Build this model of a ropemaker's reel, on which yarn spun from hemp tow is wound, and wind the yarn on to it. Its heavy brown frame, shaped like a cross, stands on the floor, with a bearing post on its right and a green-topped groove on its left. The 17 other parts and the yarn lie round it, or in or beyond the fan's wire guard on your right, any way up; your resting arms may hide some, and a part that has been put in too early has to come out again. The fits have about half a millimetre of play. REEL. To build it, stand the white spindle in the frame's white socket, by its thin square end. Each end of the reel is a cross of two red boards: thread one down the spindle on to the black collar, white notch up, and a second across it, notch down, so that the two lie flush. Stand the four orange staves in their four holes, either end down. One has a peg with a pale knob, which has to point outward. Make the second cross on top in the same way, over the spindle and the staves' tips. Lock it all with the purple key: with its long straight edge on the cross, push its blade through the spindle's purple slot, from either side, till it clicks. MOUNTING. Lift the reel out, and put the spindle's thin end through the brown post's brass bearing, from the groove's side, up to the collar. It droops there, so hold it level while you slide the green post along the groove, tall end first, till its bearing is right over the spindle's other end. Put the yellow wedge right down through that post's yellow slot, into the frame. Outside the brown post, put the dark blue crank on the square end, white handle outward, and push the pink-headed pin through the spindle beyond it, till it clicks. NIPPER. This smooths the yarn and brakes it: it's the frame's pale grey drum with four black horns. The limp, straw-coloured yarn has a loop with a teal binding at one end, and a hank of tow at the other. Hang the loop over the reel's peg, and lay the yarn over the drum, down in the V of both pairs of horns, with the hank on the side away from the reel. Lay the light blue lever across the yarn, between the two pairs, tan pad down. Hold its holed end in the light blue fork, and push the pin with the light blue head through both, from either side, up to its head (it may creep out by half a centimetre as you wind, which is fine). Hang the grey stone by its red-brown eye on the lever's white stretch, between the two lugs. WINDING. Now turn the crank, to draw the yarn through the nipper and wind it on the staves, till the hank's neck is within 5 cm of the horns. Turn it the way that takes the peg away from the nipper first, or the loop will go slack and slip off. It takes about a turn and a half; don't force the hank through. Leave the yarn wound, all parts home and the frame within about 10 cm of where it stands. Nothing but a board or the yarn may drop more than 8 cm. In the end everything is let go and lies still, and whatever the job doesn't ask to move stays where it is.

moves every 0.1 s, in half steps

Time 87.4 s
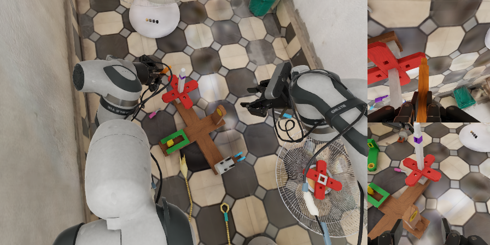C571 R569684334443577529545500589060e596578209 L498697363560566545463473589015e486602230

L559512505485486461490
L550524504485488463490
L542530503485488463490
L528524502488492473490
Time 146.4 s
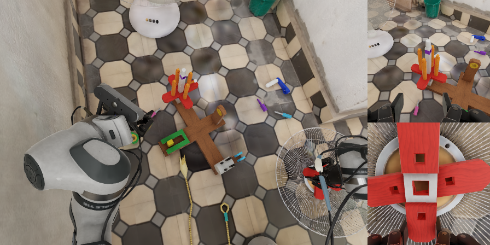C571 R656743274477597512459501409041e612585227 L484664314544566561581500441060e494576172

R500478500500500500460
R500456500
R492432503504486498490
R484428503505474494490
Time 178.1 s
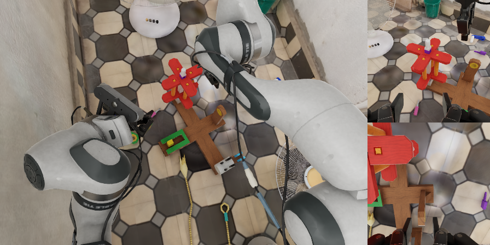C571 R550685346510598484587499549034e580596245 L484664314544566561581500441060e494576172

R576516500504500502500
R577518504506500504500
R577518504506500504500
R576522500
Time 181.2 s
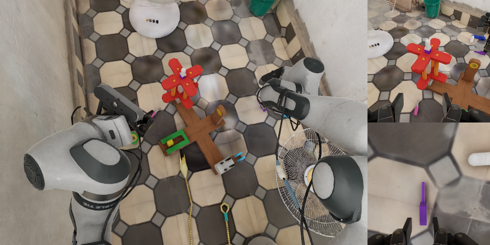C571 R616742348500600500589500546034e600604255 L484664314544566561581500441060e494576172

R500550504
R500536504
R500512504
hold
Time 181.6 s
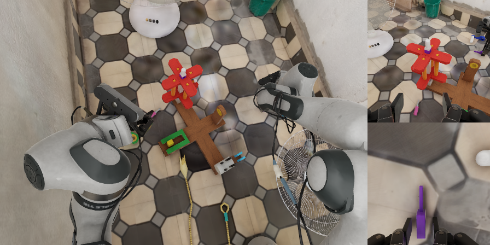C571 R616749349500600500589500546034e600608258 L484664314544566561581500441060e494576172

R498498500500502500465
R498500500500502500465
R500500500500500500469
R500500498500500500478
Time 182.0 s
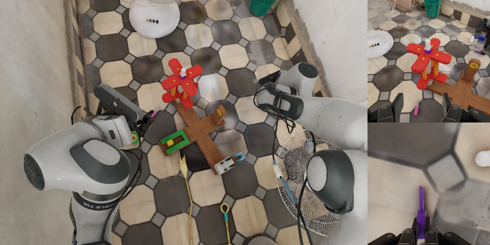C571 R616749349500600500589500546013e600608258 L484664314544566561581500441060e494576172

R500500498500500500487
R500500498500500500487
R500480500500500500487
R500458500
R494432496
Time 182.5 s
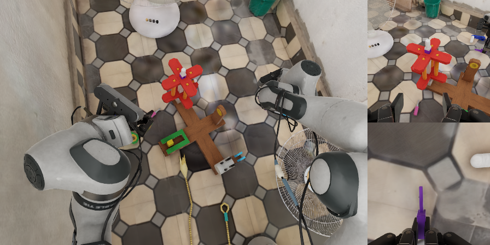C571 R616743349499600500589500546012e600605256 L484664314544566561581500441060e494576172

R492424495
R484426495
R482428495
R475428494
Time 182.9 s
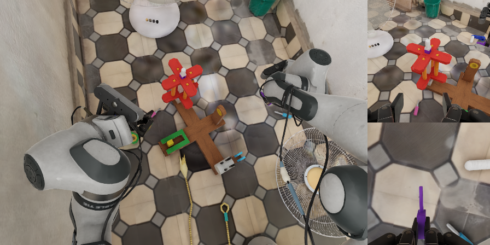C571 R612727349499600500589501546012e599597248 L484664314544566561581500441060e494576172

R473426492
R467430493500498498490
R465432493
R459436493
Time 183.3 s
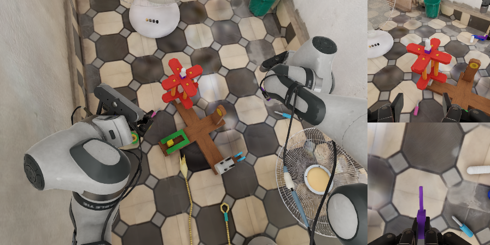C571 R604712348500600501588500547012e596591241 L484664314544566561581500441060e494576172

R457436491
R453440492
R449444494
R445448494
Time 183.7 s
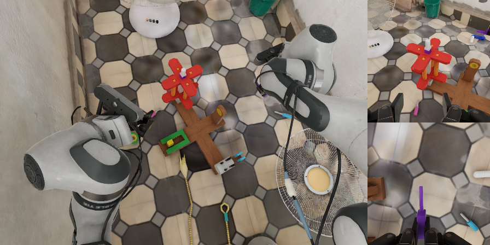C571 R594700347499600501588500547012e594587235 L484664314544566561581500441060e494576172

R441452493500498498490
R439454491
R437458491
R435464493
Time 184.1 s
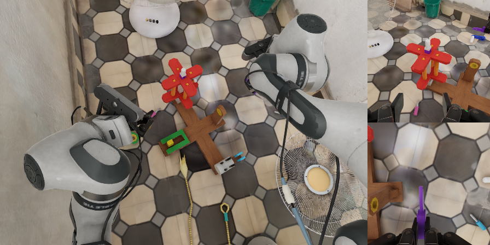C571 R580690345500600501588500548012e592585231 L484664314544566561581500441060e494576172

R433468493
R431472494
R429474492500498500490
R427478492
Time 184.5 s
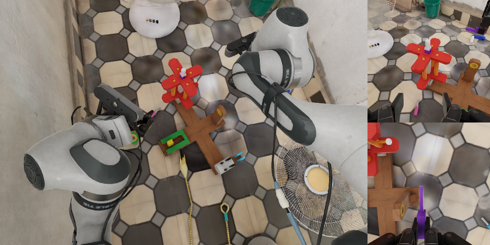C571 R564685343499600501587500549012e589585229 L484664314544566561581500441060e494576172

R427484492
R425488492
R425494494
R425500496
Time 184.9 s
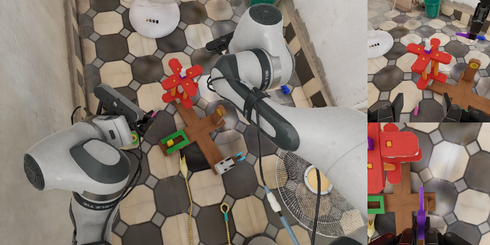C571 R548682341499600501587500549012e585585230 L484664314544566561581500441060e494576172

R425502496
R427508496
R427514496502498498490
R431524496
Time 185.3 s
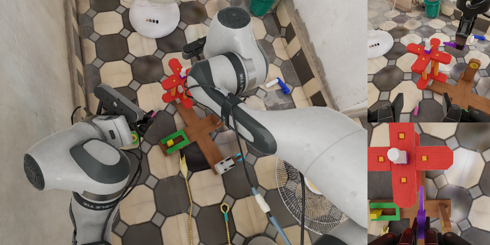C571 R532685339499600501587500550012e581587232 L484664314544566561581500441060e494576172

R436530497
R456524500
R472518504
R490506505
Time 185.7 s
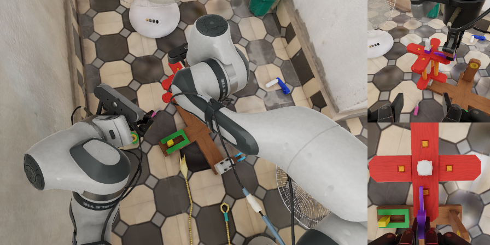C571 R523689338500600501587500550012e578589234 L484664314544566561581500441060e494576172

R498502504
hold
hold
hold
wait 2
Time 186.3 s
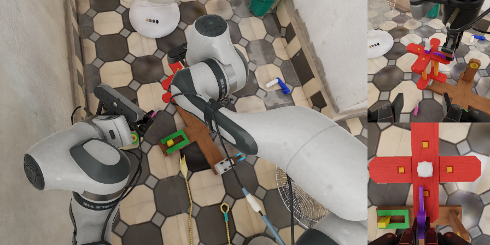C571 R523689338500600502587499549012e577590235 L484664314544566561581500441060e494576172

hold
R499504508
R499506514
R499506516498500502490
R501504514
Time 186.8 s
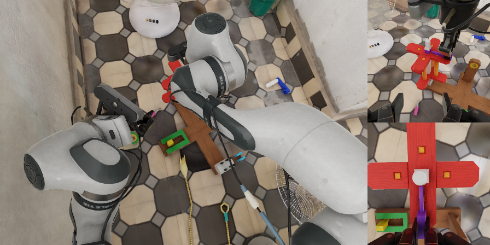C571 R523690341500600501587500549012e577591237 L484664314544566561581500441060e494576172

R500500506
hold
R494500502
R493500507
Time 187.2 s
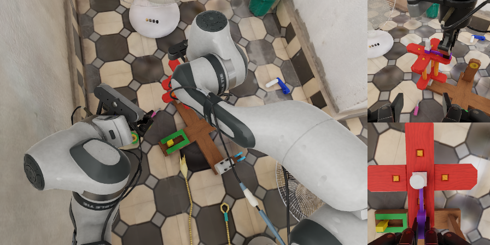C571 R523690342499600501587500549012e577592238 L484664314544566561581500441060e494576172

R491502511
R491502513
R491500513
R491500513
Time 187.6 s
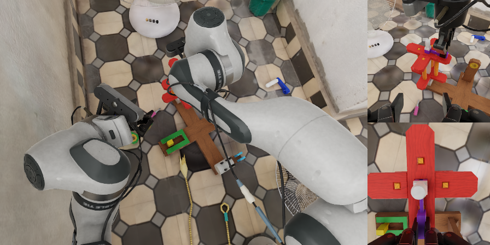C571 R521690345499600501587500549012e576594240 L484664314544566561581500441060e494576172

R493500511
R493502511
R493502513
R489502515
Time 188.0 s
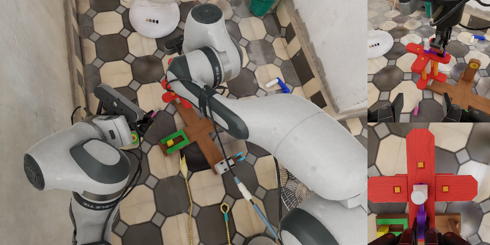C571 R521690346499600500587501549012e575595242 L484664314544566561581500441060e494576172

R489502517
R488502521
R486504525
R486502523
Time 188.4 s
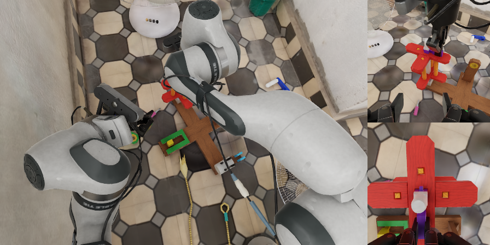C571 R519690348499600500587501549012e574597244 L484664314544566561581500441060e494576172

R489502517
R489502517
R489502517
R491502517
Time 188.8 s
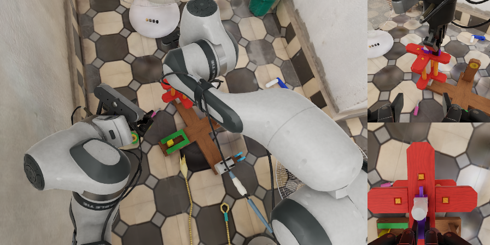C571 R518690350499600500587501549012e573599245 L484664314544566561581500441060e494576172

R493502513
R495502508
R496502506
R496502506
R496502506
R496502506
R496502506
R496502506
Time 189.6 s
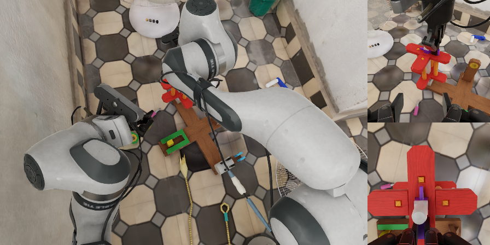C571 R518690351499600500587501549012e573599246 L484664314544566561581500441060e494576172

R496502506502502500514
R496502506502502500510
R496502506502500500510
R500500502
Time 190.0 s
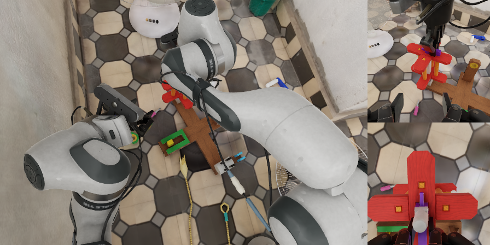C571 R517691351499600501587500549022e572600246 L484664314544566561581500441060e493576172

R502476500 L504520496500504500480
R502456498 L507538489498508502480
R513442487498494502500 L511562483498512502482
R522444478496490504500 L513570481498514502492
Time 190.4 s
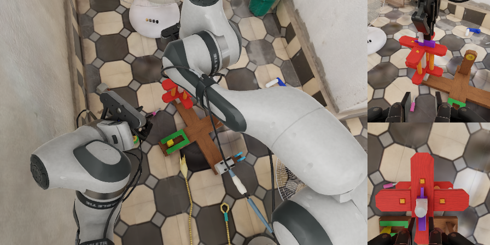C571 R519682351499600501586501551022e574597244 L486673311547567557577500436039e493576175

R545474464493482511500 L514574479498514502500
R558498451491474515500 L513574481498512502500
R566514447491472519538 L514570481498512502500
R560510449493472519538 L512574479498514502500
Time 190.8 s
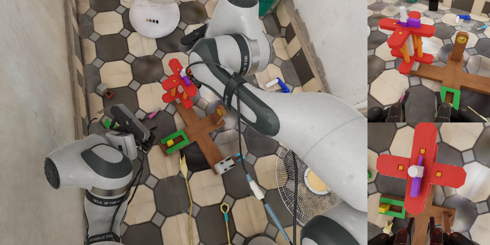C571 R531680342489599494574512566030e582590237 L489688306551569551570500429039e491577182

R558506447493472519535 L513572481498514502500
R558506449493472519526 L513572481498514502500
R560506449496474520517 L514572481498514502500
R560506449496472520508 L514572481500514500500
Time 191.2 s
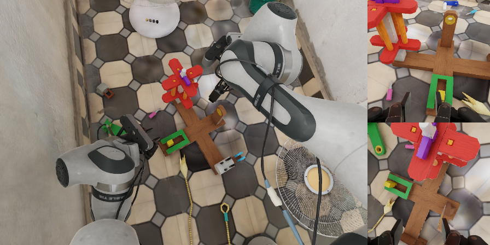C571 R544682332478597486556524579060e589585229 L492703302555571544562500422039e489579191

R560506447498472520500 L513572481500514500500
R558506449498474520500 L512572479500514500500
R560506447498474520500 L513568481500512500500
R560506447498474520500 L511566485500512500500
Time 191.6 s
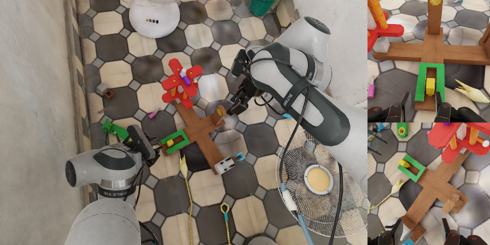C571 R557683321468592479535532588060e593581223 L494718297559571538554500416039e487582200

R560504451500476522500 L507550489500510500500
R560504451500476524500 L506532496500506500500
R558504449500476522500 L502512498
R554504453502478520500 L502504500
